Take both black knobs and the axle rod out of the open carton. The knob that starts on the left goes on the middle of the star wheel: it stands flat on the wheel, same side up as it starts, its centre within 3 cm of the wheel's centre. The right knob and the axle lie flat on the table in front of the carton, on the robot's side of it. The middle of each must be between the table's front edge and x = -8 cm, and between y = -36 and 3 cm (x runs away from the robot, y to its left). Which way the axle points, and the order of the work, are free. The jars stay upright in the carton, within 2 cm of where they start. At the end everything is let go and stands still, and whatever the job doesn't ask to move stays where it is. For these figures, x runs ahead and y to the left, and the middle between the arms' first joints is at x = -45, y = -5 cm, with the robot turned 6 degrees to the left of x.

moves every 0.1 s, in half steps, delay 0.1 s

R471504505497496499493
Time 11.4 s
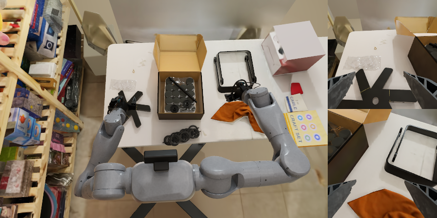C568 R590776388478582553591498541082e613706279 L443777384511557581599498488083e405762264

R440506508494492497493
R441502510496492497500
R441500513497492499491
R434504514495490496491
R419504516496488497495
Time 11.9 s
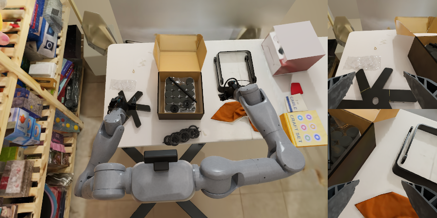C568 R579778389478585547589498546070e612711284 L443777384511557581599498488083e405762264

R442500512498492501500
R445502513497492499491
R438506512494492497491
R421506515495490498500
R447502512497492499500e486502536
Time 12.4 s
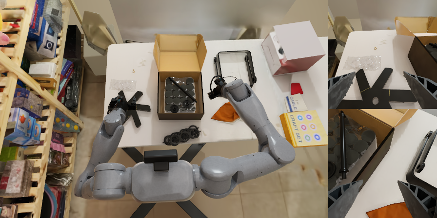C568 R563779392476588541585498553059e608717293 L443777384511557581599498488083e405762264

R447502512496492497491e488486539
R443500516497492495491
R425498517495490496495
R450498512496492497500
R453496518498492497491
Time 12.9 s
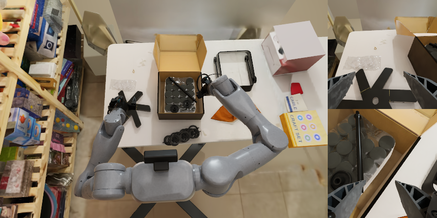C568 R549782393476591535581500558050e604716304 L443777384511557581599498488083e405762264

R442506514495492496491
R432508513495490496495
R451502514498492497500
R459504509496494497491
R464508506496496497492
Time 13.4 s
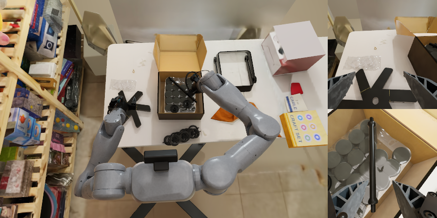C568 R535783396476593529577500564038e597712315 L443777384511557581599498488083e405762264

R467506507499494498500
R473506506e481478524
R481506506499498498500e482472521
R489500509
R486498508499498498500
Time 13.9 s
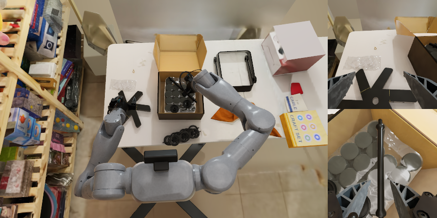C568 R528786397477593527575500566033e592708321 L443777384511557581599498488083e405762264

R488502502
R488502502e487474514
R489504501499498498500e486466515
R495498507
R494496506
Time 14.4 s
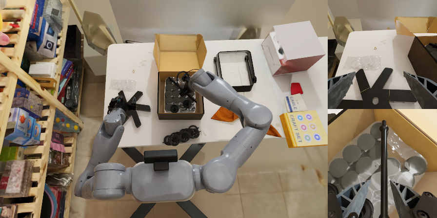C568 R525787398477594525574500567033e589705324 L443777384511557581599498488083e405762264

R497498502
hold
hold
R495512516500502500500
R491522533500506500500
R489534525
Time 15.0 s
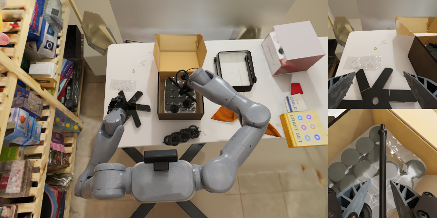C568 R524787400477594526575500566033e587705326 L443777384511557581599498488083e405762264

R487538514e472494520
R491538508e474488519
R494526510
R494512506500498500467
R497506499500498500467
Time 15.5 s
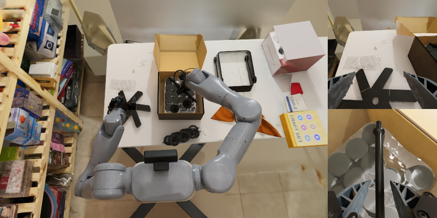C568 R522795404478594526575500566025e581705330 L443777384511557581599498488083e405762264

R500504500500500500483
R500504500500500500488
R500504500500500500488
R502504499500500500488
R502478499
R501452497
R499422503
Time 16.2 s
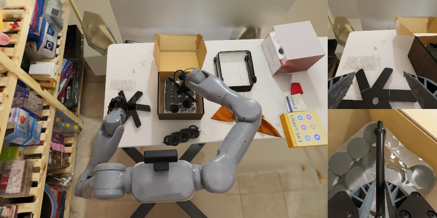C568 R522793403478594525575500566013e582704330 L443777384511557581599498488083e405762264

R498408505e507440492
R499440507e501454497
R501476506
hold
hold
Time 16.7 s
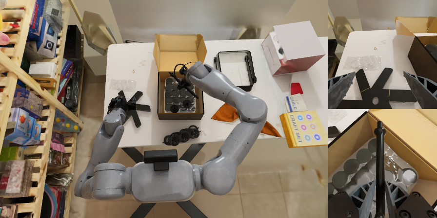C568 R522780404478594526575500566013e583696329 L443777384511557581599498488083e405762264

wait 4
R519498476500496500490 L514500497498502501500
R537498452500490500490 L528502493494502501500
R533498465500494500490 L526496497
R534498467500496500490e527474471 L529494498497504499493e478486522
R541498454500490500490e536470462 L534498495497504502493e475484528
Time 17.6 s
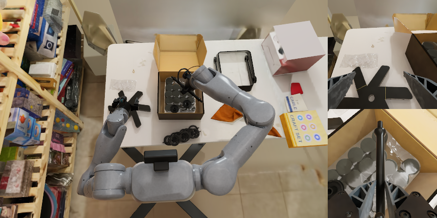C568 R527780396476594524572500570013e590694323 L447778383511560579599498487081e407764266

R552496446500490500490 L536496494496506505500
R550494447501490502490 L543496492494506501494
R549496445501490502490 L544496493494506501494e509504532
R547496446501492502490e539488443 L547496494494506501500e502498536
R547496446501492502490e536490441 L541494495495506503494
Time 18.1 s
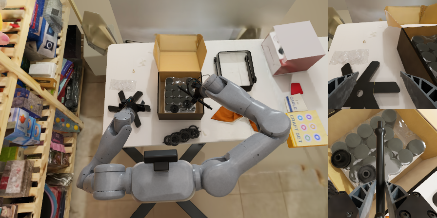C568 R538780382473594521564501577013e600691311 L457779380513566574599499483071e407763272

R548494447502490499490 L544496493494506501494
R546494447500490500490 L546496492494504501500
R545494445501492502490 L544496493495504503494e502494540
R546494447501492502490 L544498493495506503495e502492540
R545496445501492502490 L540498494495506503500
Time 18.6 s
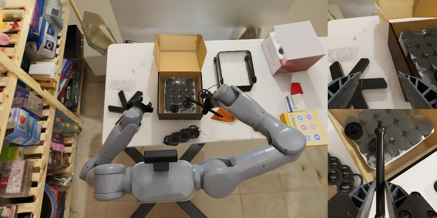C568 R550780367472594518555500583013e608693294 L468779377515571569598500479063e410764280

R544496448501492502490 L543498494494506501494
R543496446500492504490 L546498492492506502494e514496541
R542494449502492503490 L543498494493504504500e509490545
R540500448502494503490 L541496495495504503495
R540506448502492503490 L544498493494506501495
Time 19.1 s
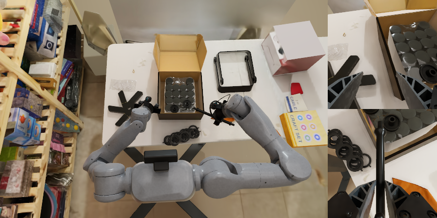C568 R562779353471595515546500589013e613706274 L478780375515576563597501475055e413763289

R541510447500492504490 L544498493494506501500e508486543
R532536459 L544500493494504501494e501478550
R525560472 L539500496496504505494
R522566474498500501490 L540500494495506503500
R514568485 L542502493494506501495e485450568
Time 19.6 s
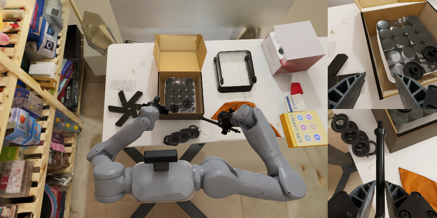C568 R569785344469594515541499591013e611717260 L488781372516580558596501472047e417761298

R507574496 L536502498494504506495e486442572
R503574501 L534500499494506506500
R505570504e510466547 L537500497496506505494
R506564503e510460554 L536504496495504503494e512468542
R507558496 L529504498
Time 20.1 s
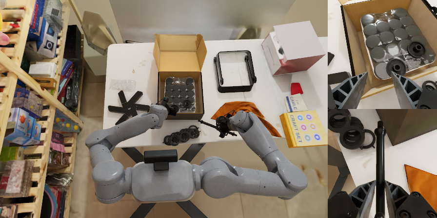C568 R570803344467593516542499591013e612714265 L499782369518584551595500467040e417751312

R506546499 L522502499498502501500
R508526502 L515502498e500470528
R510522501 L513502499498502501495e496460534
R504522503 L509500504500502504495
R509524495 L514502501497502504500
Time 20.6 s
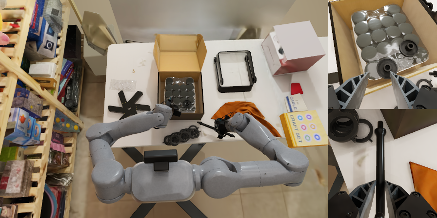C568 R570813344467593515542500591013e613704278 L505784368518586547594500465034e419744319

R506522494 L513502499e504470523
R505518497 L510500501e495460528
R503514498 L505498504501502502500
R503514498 L505500502
R503514498 L507502501e500468521
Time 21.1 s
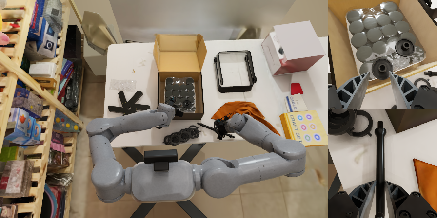C568 R571818344468594514541500591013e612700286 L507785368518587546593500464033e420739324

R504514500 L509502500498502501500e500458525
R503508501 L499496507
R502504499 L498496505
R503502498
R503502498
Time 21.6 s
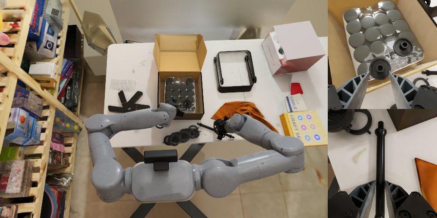C568 R571819344468594514541500591013e611699288 L509785367518588545593500463033e420734326

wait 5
R502502499499500498516 L504514507
R502502499499500498516 L507528512
R502484499500502500511 L504536511
R503466501500504500500 L505540509e506490506
R496446509504508503500 L504534507e506486510
R493434513505510504500 L501522513
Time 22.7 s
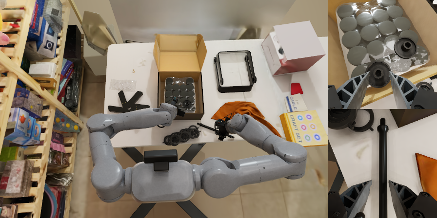C568 R573816341471595512541501591028e612702282 L510792370518588544593499463033e422734327

R481428522508514509500 L502510508500500500493
R487432519506512506500 L501504502500498500493
R491438508502510503500 L500502500500500500471
R492438507503508501500 L499502498500500500474e499482507
R491438508503508501500 L499502498500500500483e499480510
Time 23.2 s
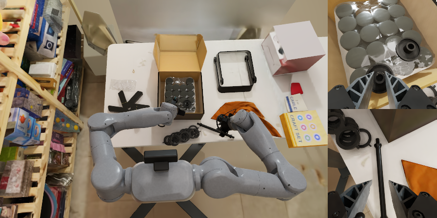C568 R572800344471594516550500587028e612716263 L511793372518588545593499464018e422733328

R491438508501508502500 L497502499499500503483
R493438508501508502500 L497480499498500501483
R493438508503508501500 L497458499
R493438508503506501505e503486496 L500430504
R493438508503506501505e503482501 L500418504
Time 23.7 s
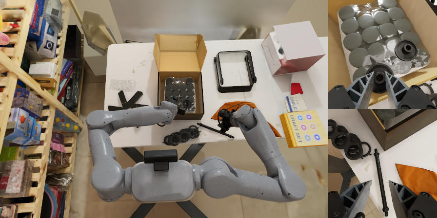C568 R571786345472594518556501583028e611717259 L510790371517588544593499464018e422729330

R497466502 L501446506e498460513
R496490500 L500480504e498474508
R495498498 L497498502
R496496500
R496498500
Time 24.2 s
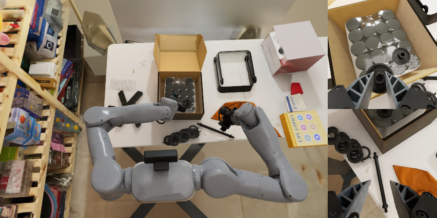C568 R570779346472594520559500581032e612715259 L510780372518588544593499464018e420723331

R496498500
R497498499
R497496499
R497496502
R497498502
hold
R498496501
R498496501
R487498510 L471500505
R478498517 L440500508
R479496516 L446500510
R479496519503500501500 L449498511
R473498522 L438498512e446474478
R470498524501500502500 L424498515e438472471
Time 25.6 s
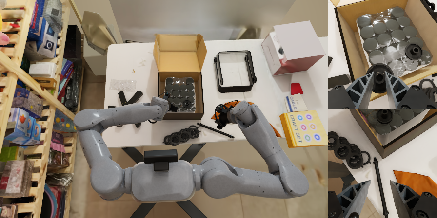C568 R565779350471594521559500581032e612713264 L499780373518588544593499463018e411721327

R480496518 L446498510
R480496521503500501500 L449500508
R471498526 L439500509
R468498525 L424500515
R480498518502500499500 L449498511
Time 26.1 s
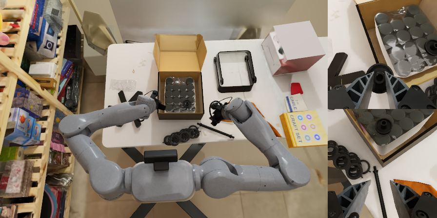C568 R559780354470593522560501580032e613709271 L485780375518588544593499463018e399717321

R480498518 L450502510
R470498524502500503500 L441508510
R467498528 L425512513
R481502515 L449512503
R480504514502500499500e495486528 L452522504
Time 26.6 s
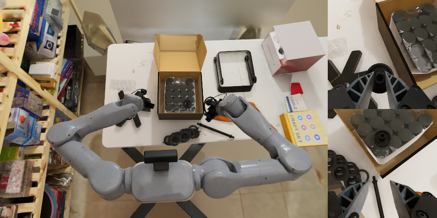C568 R552779360469592523561501579032e613700281 L468781378518588545593500463018e389715311

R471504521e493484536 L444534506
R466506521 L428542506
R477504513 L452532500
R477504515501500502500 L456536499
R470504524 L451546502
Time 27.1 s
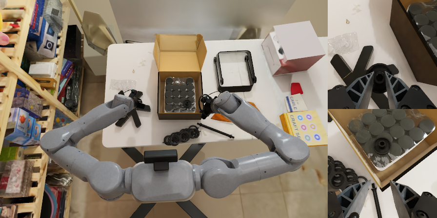C568 R547780364469592524562500579032e611696289 L457786380518587545593500464018e384715304

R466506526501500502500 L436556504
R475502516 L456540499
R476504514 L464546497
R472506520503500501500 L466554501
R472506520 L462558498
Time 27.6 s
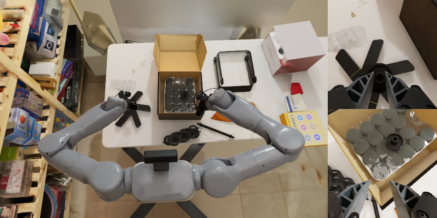C568 R540782370468591526563500578032e607693297 L446796382519587545593499463018e382716300

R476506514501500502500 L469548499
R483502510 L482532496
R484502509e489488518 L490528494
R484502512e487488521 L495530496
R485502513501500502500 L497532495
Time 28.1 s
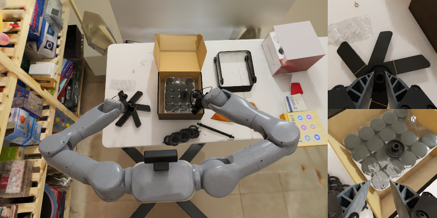C568 R536783373467591527563500577032e605692303 L441804383518587545593500464018e382717299

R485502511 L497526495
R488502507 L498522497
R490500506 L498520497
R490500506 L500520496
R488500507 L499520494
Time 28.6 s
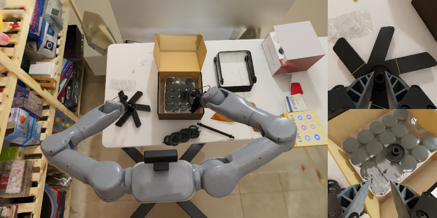C568 R534784375467591527564500577032e603691306 L440809383518588545593500464018e383719300

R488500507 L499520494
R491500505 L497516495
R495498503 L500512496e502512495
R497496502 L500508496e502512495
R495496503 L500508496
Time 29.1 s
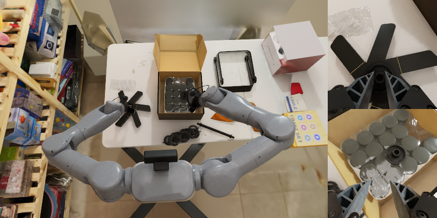C568 R533785376467591527563500577032e602691308 L440811383518588545593500464018e383720300

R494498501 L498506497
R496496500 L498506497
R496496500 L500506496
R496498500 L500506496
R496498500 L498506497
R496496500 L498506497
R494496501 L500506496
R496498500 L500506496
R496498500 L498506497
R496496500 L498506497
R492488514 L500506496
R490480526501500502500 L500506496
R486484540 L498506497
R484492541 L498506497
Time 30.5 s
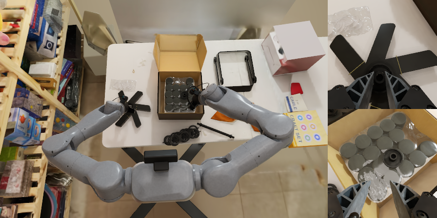C568 R532783379467590527564500577032e600690310 L440811382518588545593499464018e383721299

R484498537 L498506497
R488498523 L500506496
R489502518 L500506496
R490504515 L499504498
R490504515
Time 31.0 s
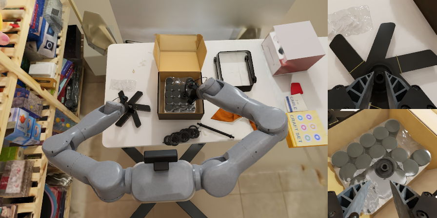C568 R530783386467590528564500577032e596689315 L440811382518588545593499464018e383721299

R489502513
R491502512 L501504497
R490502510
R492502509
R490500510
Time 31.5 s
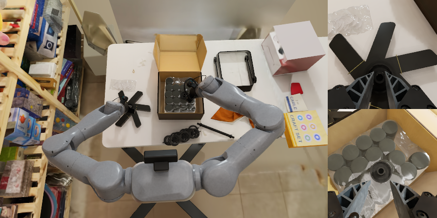C568 R530784389467590527564500577032e594690318 L440811382518588544593499464018e383721299

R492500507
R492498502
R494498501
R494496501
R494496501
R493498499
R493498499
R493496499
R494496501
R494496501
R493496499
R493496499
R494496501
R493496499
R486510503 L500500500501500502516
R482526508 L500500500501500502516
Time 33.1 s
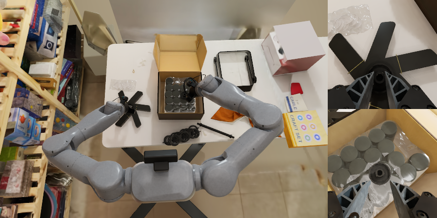C568 R529785391467590527564500577032e593690319 L440812382517588544593500464019e383721299

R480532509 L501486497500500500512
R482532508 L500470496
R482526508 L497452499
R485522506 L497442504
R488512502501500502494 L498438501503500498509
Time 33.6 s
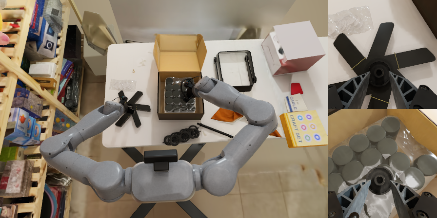C568 R526792393467590527564500577032e589693323 L440807380517589543593500464032e382719297

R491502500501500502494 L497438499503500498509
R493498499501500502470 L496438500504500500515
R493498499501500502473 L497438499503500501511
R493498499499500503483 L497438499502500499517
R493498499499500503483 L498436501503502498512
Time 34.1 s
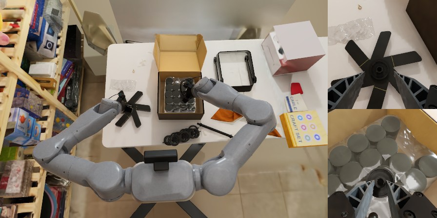C568 R526794393467590528564499577018e589693324 L439794378517588543593500464053e379714293

R493476499501500502483 L496436500504500500517
R495454498 L496436497503500501512
R493428504 L498438497503500501516
R493416504 L497440499504500500511
R493442504 L499462503503500498506
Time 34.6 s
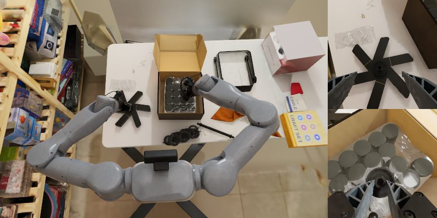C568 R526785393467590528564500577018e590691322 L438780376517588543593500464079e377710290

R493476504 L498480505
R495496498 L500490504
R495496498 L500490504
R495496498 L500492504
R495496498 L500492504
R495498498 L502492503
R495498498 L500492504
R495498498 L500492504
R495498498 L500492504
R496498500 L500492504
R496498500 L500492504
R496498500 L499494503
R496498500 L501496502
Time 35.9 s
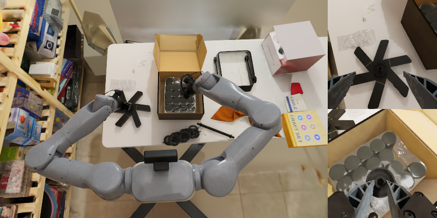C568 R525780393467590528564500577018e591688320 L438777376518588544593499464082e376709288

R496498500
R496498500
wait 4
R482498476
R465498451
R472498458
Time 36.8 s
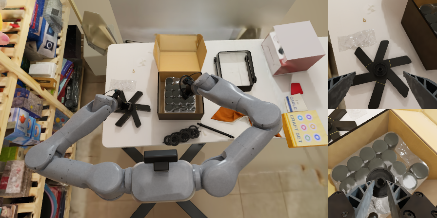C568 R522780390466590529564499577018e592688320 L438777376518588545593500464082e376709288

R473498460
R466498452
R457498439
R457498439
R457498439
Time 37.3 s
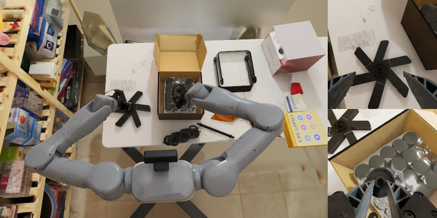C568 R513779378467590529564500576018e593688318 L438777376518588545593500464082e376709289

R457498439
R457500439
R456500438
R456500438
R454504439
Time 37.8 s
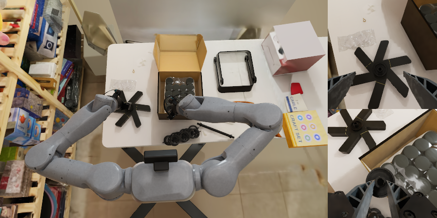C568 R504779365467590529565500576018e592688319 L438777376518588545593500464082e376709289

R455510436
R455512436e477518524
R461528444e473530529
R465548451
R470554455
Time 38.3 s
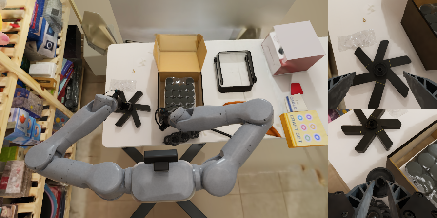C568 R492783350466589530565499576018e586692326 L438777376518588545593500464082e376709289

R480564468
R490572483
R498576492
R499576494
R500570496
